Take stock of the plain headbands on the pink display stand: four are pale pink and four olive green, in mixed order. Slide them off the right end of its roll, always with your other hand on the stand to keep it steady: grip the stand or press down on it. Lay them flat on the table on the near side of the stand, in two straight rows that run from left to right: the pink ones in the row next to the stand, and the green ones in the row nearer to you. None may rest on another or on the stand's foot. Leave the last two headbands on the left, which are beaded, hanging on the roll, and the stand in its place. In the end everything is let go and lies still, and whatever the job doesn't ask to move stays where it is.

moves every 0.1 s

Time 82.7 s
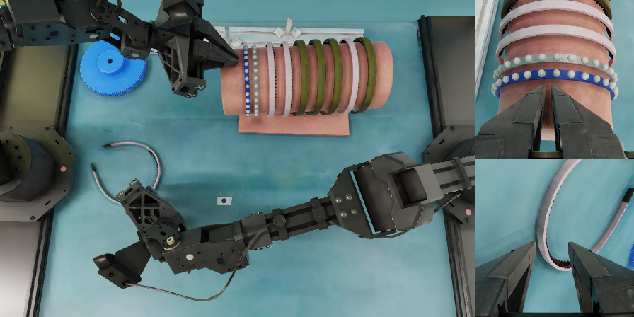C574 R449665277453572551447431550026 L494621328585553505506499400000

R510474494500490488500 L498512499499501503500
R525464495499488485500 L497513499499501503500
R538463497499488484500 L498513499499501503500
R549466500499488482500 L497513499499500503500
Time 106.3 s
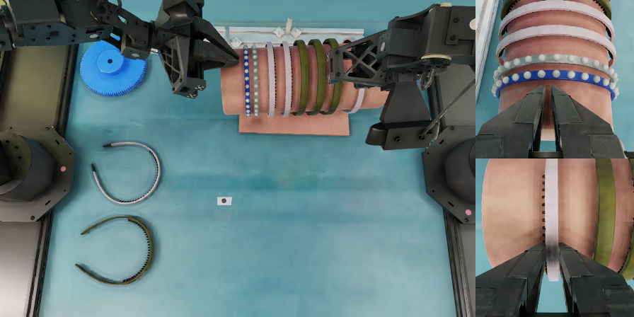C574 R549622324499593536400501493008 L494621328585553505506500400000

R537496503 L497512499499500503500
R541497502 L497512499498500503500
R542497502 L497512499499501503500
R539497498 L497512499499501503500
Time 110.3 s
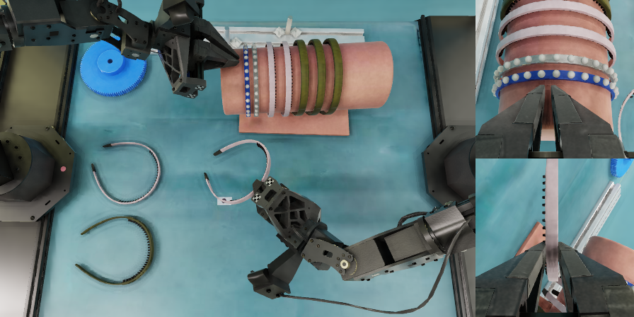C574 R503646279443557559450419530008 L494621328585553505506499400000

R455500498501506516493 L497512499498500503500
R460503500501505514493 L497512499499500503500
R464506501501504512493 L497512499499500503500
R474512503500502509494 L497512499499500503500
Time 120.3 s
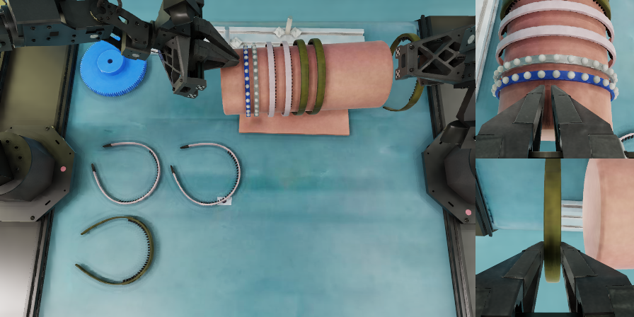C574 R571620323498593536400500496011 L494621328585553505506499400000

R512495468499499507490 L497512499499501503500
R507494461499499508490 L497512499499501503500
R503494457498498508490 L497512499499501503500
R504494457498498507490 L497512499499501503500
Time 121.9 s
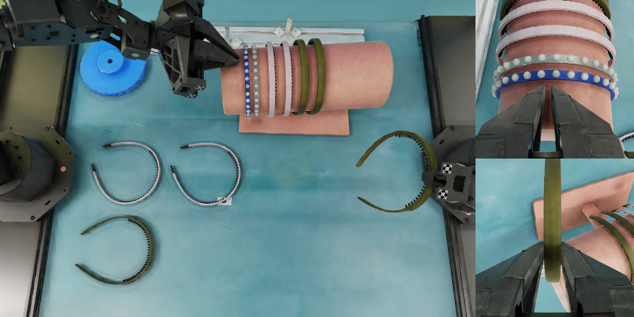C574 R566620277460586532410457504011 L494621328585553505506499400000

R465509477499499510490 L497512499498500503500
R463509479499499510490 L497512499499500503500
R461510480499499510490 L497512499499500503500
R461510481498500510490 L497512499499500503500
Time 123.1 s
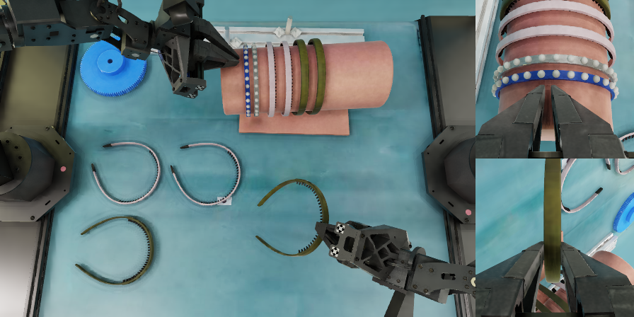C574 R528636260435569531429430508011 L494621328585553505506499400000

R458504480497500512490 L497512499498500503500
R459504479498499512490 L497512499499501503500
R459504478498499512490 L497512499499500503500
R459504478498499512490 L497512499499500503500
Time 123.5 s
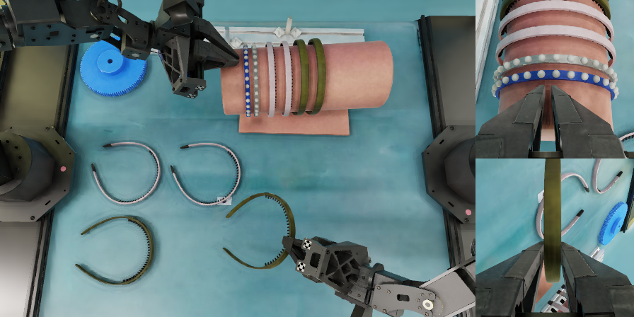C574 R515641254428562531438422510011 L494621328585553505506499400000

R459503479498500512490 L497512499498500503500
R459502479498500512490 L497512499499501503500
R459501479498500512490 L497512499499500503500
R458501479497500513490 L497512499499500503500
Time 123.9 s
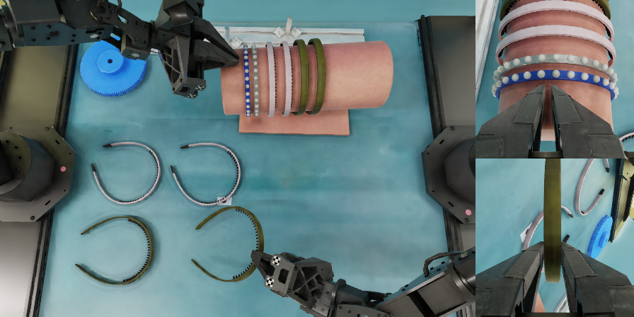C574 R502646248422554531447416512011 L494621328585553505506499400000

R462505482497500511490 L497512499498500503500
R467509485498499510490 L497513499499501504500
R475513490498499507490 L497512499499500503500
R481517494499499504490 L497513499499500503500
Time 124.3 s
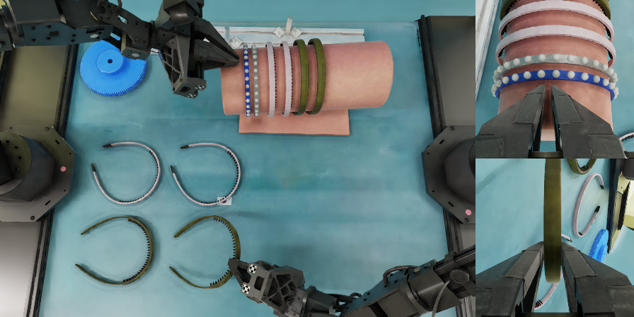C574 R494654245418549531453413513011 L494621328585553505506499400000

R488507495498499503490 L497513499499501503500
R494505495498500502490 L497512499499501503500
R498506494497500502490 L497513499499500504500
R500508494497500501490 L497513499499500504500
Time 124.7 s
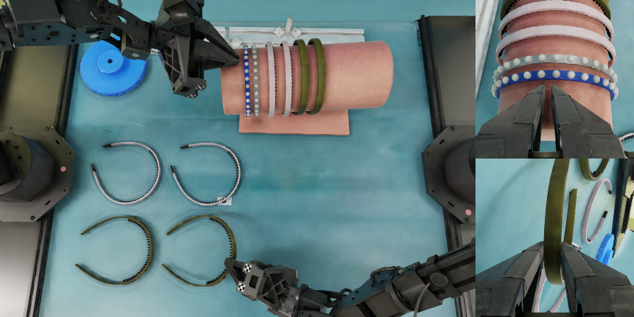C574 R492660245418549531453413513011 L494621328585553505506499400000

R501507493 L496513499499501503500
R502505493498500500490 L497512499499501503500
R502500493498499500516 L497513499499501503500
R501496494498499501516 L496513499499500503500
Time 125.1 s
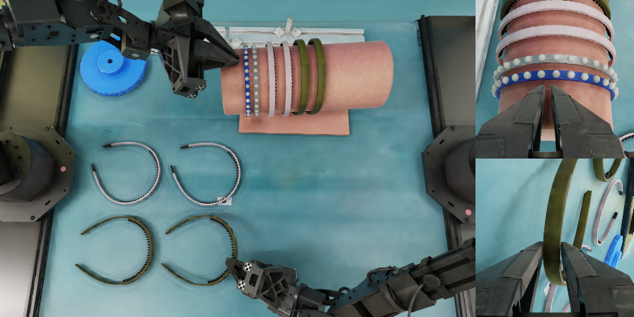C574 R492664245419550530452414514019 L494621328585553505506499400000

R500494494498500501513 L497512499499500503500
R500493495 L497512499499500503500
R499492494 L497513499499501503500
R499490493 L497513498499501503500
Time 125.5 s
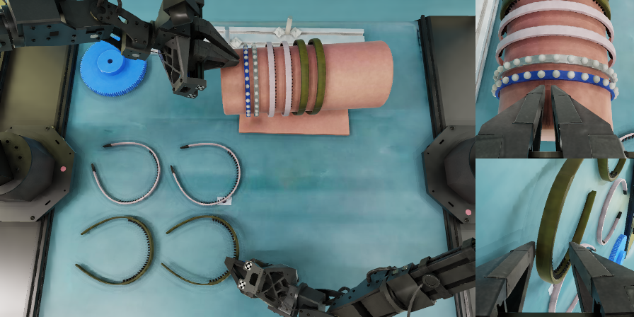C574 R493665245420551530451414515027 L494621328585553505506499400000

R498490494 L496513499499500504500
R501494493497499495500 L497512500499500504500
R503498494494499489500 L497512499499501503500
R502498496493500490500 L497512499499501503500
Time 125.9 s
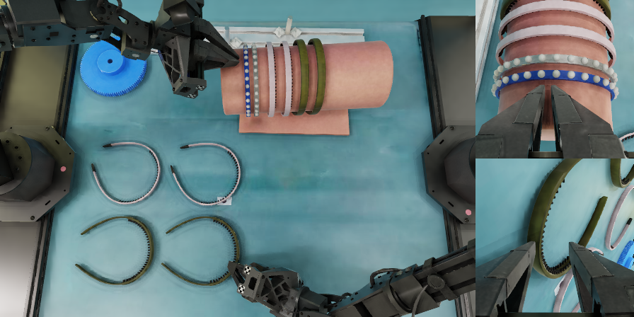C574 R495665243424559528443419515027 L494621328585553505506499400000

R502497498493501491500 L497512499499501503500
R502497500494502490500 L497512499499501503500
R502497498494502490500 L497513499499501503500
R502496498494502492500 L497512499499501503500
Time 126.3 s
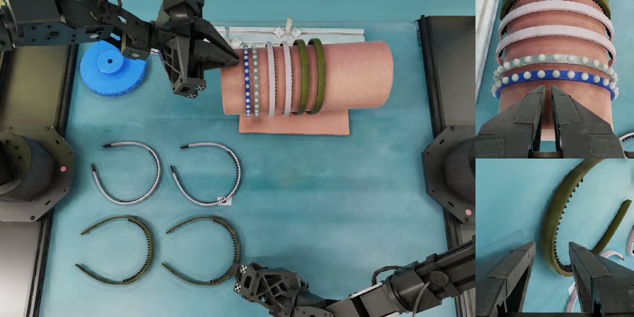C574 R497667242433570526433428519027 L494621328585553505506500400000

R500495499495502496500 L497512499499500503500
R497493500496501499500 L497512499498500503500
R496493500 L497512500499500503500
R495493500 L497512499499500503500
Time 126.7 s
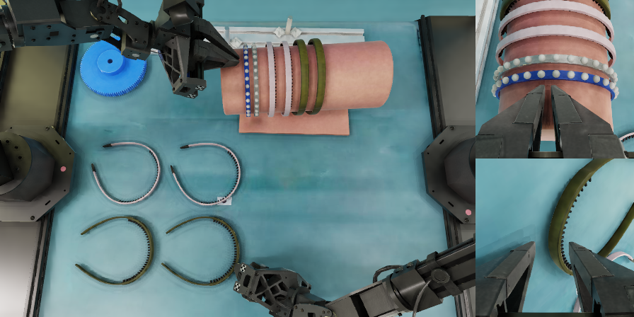C574 R498667242436573525430431521027 L494621328585553505506500400000

R495493501 L497512499499501503500
R495492500 L497512499499500503500
R496494501 L497512499499500503500
R498497501 L497512499498500503500
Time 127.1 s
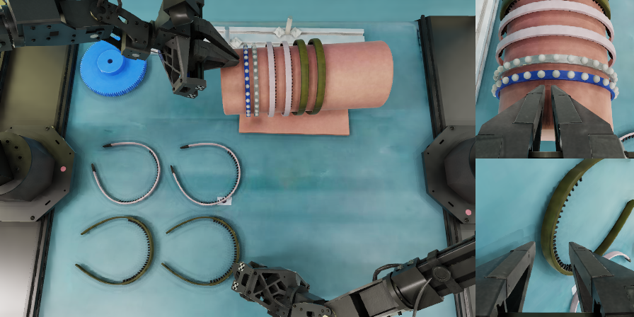C574 R497665242435572524431431522027 L494621328585553505506500400000

L497512498498501503500
L497512499499500503500
L497512499499500503500
L497512499499500503500
L497512499499500503500
R504488500502499493500 L497512499498500503500
R509477501504496486500 L497512499499501503500
R513476512503497486500 L497512499499501503500
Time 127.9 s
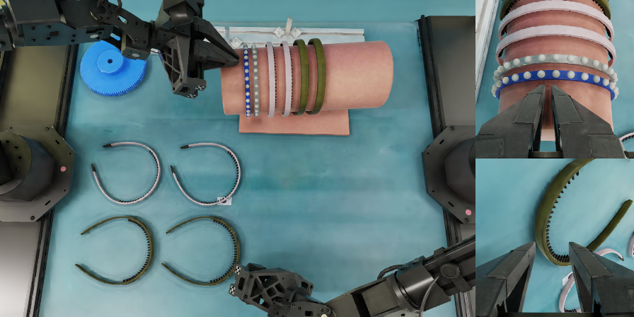C574 R499660243441577525424437515027 L494621328585553505506499400000

R516482523501499488500 L497512499499500503500
R517488532501499489500 L497512499499500503500
R520493538502499489500 L497512499499501503500
R517498528502500492500 L497512498498501503500
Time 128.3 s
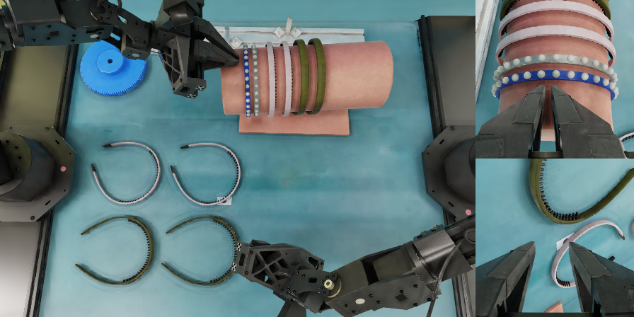C574 R502653254450583525417446513027 L494621328585553505506499400000

R517497527502500492500 L497512499499500503500
R519495529502498490500 L497512499499500503500
R518495527502498491500 L497512499499500503500
R518494532502500491500 L497512499499501503500
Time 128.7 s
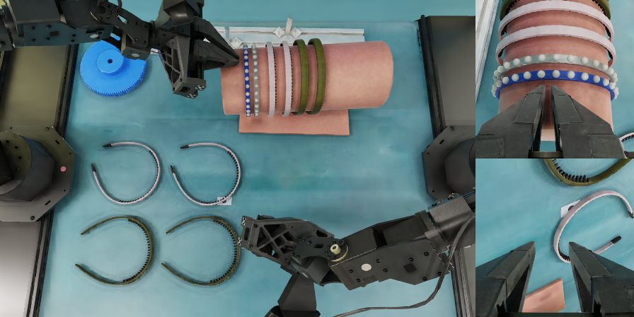C574 R506648263456586526412453509027 L494621328585553505506499400000

R520492532502499490500 L497512499499501503500
R520492531502498490500 L497512499499500503500
R520491532502499490500 L497512499499500503500
R520491532503499489500 L497512499498500503500
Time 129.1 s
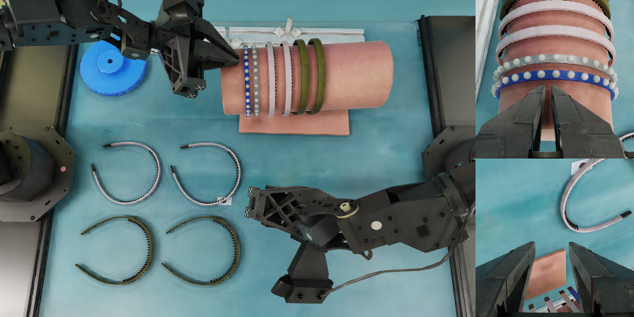C574 R511642274464589527408461506027 L494621328585553505506499400000

R521490533503499489500 L497512499499501503500
R515495521501499492500 L497512499499500503500
R517490529502499490500 L497512499499500503500
R522482539503497487500 L497512499499500503500
